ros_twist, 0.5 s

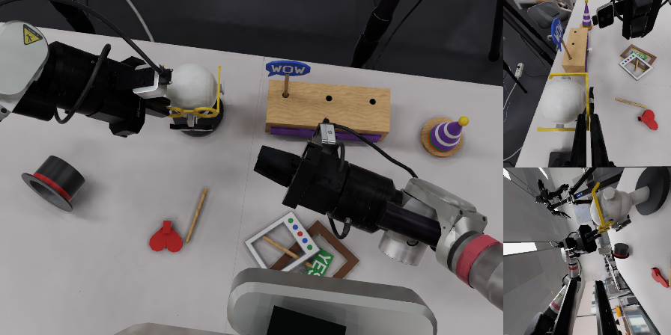R 324 18 193, 24 97 6, -34 14 -93, 22. L 404 197 156, 9 -69 -71, -99 -12 -1, 4. Camera 129 11 934, 24 3 -97, 13 -99 0

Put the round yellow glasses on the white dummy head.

right_twist: {linear: {x: -0.001, y: 0.000, z: 0.000}, angular: {x: 0.00, y: -0.01, z: 0.00}}
right_gripper: {position: 0.023}
left_twist: {linear: {x: 0.000, y: -0.001, z: -0.013}, angular: {x: 0.00, y: 0.00, z: -0.01}}
left_gripper: {position: 0.000}
